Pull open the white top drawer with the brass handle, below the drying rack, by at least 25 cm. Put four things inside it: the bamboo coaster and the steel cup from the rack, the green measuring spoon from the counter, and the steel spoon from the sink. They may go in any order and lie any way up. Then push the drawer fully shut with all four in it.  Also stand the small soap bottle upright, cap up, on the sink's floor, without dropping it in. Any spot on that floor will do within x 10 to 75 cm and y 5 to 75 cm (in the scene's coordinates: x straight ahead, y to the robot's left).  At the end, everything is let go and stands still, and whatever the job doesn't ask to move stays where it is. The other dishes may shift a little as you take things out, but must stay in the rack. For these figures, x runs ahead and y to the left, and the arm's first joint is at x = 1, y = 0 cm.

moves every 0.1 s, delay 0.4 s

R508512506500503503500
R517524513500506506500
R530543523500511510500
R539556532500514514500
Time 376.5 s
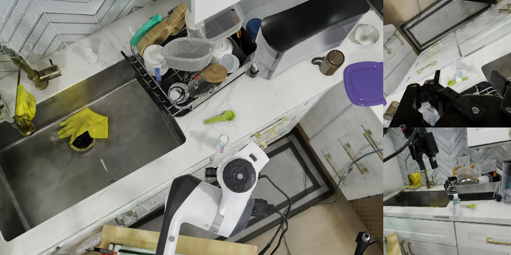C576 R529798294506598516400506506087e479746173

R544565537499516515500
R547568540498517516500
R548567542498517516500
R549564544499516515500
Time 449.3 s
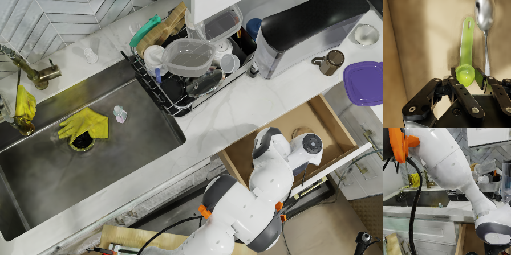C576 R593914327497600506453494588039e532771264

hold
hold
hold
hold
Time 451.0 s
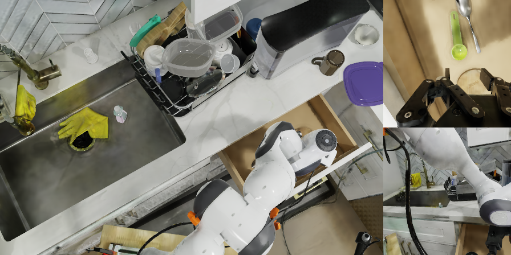C576 R601892325499600507480493598058e526761258

R497461455499548509500
R503472446499546509500
R508482440499545509500
R510495438500541508500
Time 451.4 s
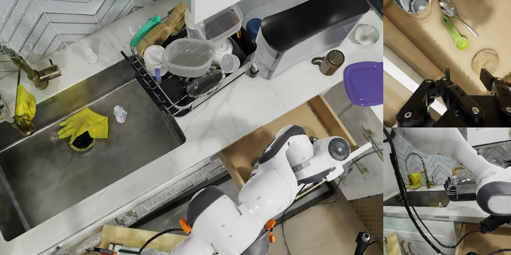C576 R604879317497600508527493596058e521754253

R512505439500538508500
R504521456500527507500
R497534473500518506500
R490542493501510504500
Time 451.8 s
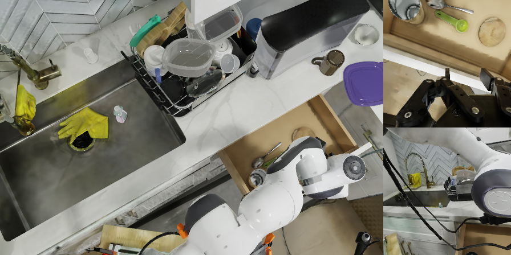C576 R611872302496599510567495574058e520750248

R487544505501506503500
R484532515502503503500
R483517519502502503500
R480505526505501504500
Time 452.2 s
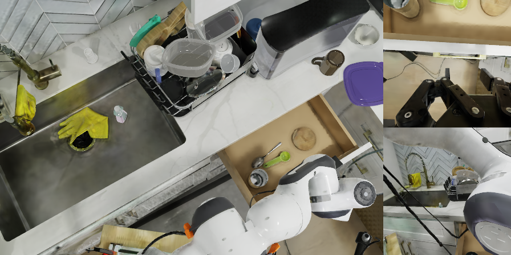C576 R615878288494599512584499554058e523751246

R478497532507501504500
R474495540510501506500
R467495550512501507500
R462495558514500509500
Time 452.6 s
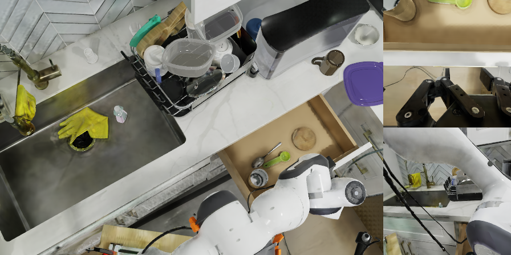C576 R612889292492599512586500551058e526755250

R459495562515500510500
R458495563515500510500
R459495561515499511500
R460495559514499511500
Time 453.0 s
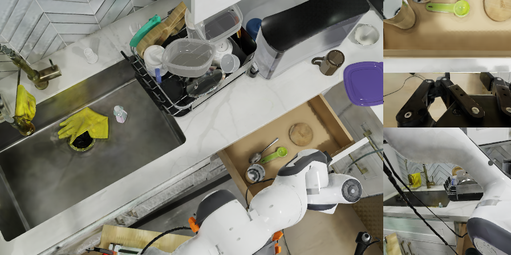C576 R608889300489598519586499550058e526755251

R461495558514499511500
R462495557514499511500
R461495557515499512500
R462495556511498510500
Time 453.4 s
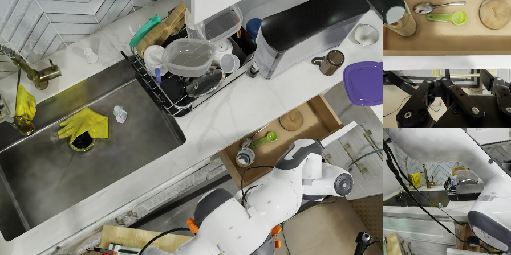C576 R598889316483593532587498550058e525756252

R463494554508498508500e498507512
R464493553505498507500
R464493552504499505500
R469493544503499505500
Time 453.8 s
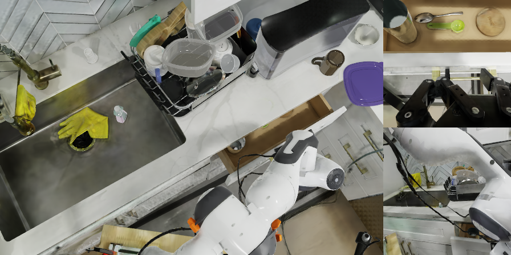C576 R590890331478587543587498549058e526758254

R473493536502500505500
R479493528501501504500
R484493522501502504500
R487493518501502503500
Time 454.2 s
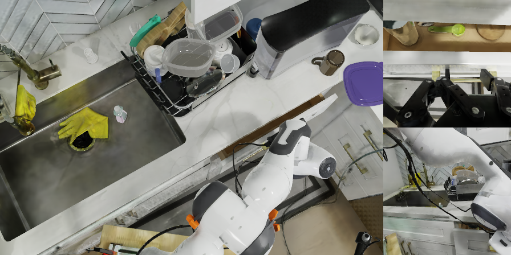C576 R582890343475585547586498551058e525760258

R487493518501502503500
R488493516501502503500
R489493515501502503500
R490493513501502503500
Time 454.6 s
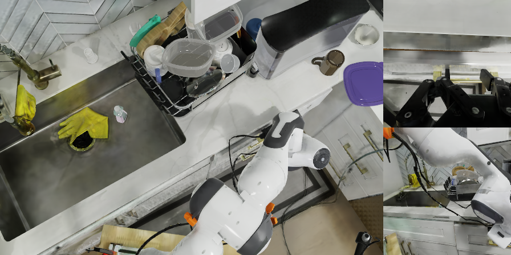C576 R578890350473584547585498552058e524761261

R490493512501502503500
R491493511501501503500
R493494508
R496495504
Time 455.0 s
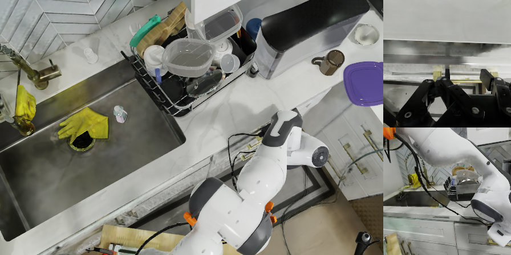C576 R577890351473584547586498552058e524761261

R496496503
R496496503
R496496503
R496496503
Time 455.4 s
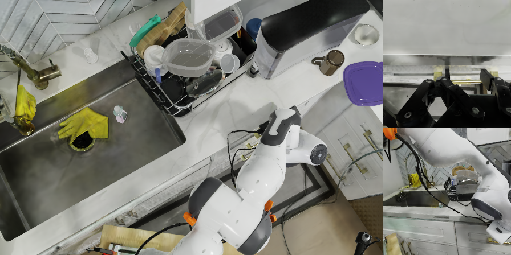C576 R576890353473584548586499550058e524761261

R496496503
R496496503
R496496503
R496496503
R496496503
R503492492
R509489481
R516479469
R521470456
R522462449
R520458443499497501500
R512464446498496500500
R505472452497496500500
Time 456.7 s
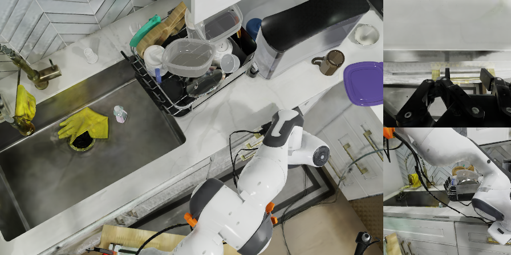C576 R579887352473583549587499549058e524761260

R497485462497495500500
R493494469496495500500
R492500473496496500500
R493502475496496500500
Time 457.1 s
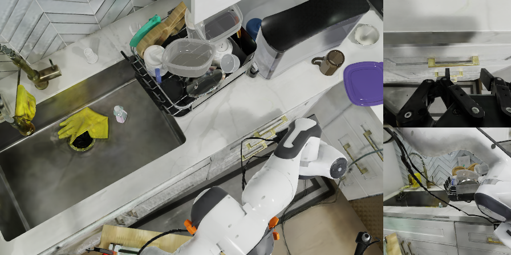C576 R587876343473581552588499547058e524756253

R494501475496496500500
R495500476497496500500
R496499480498497500500
R497497486
